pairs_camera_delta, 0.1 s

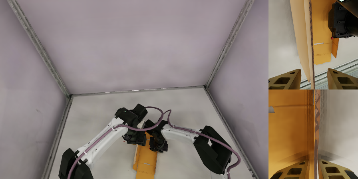R 137 367 839, 2 74 67, 98 13 -17, 9. L 22 275 717, 25 70 66, 94 -1 -35, 30. Camera 884, -3 -68 -73

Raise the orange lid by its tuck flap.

R: position x=+2 y=+7 z=+7 rotation rx=-0.8 ry=+0.8 rz=-0.7 grip=-1 | L: position x=-6 y=-9 z=-5 rotation rx=+0.0 ry=-0.4 rz=-1.2 grip=+1
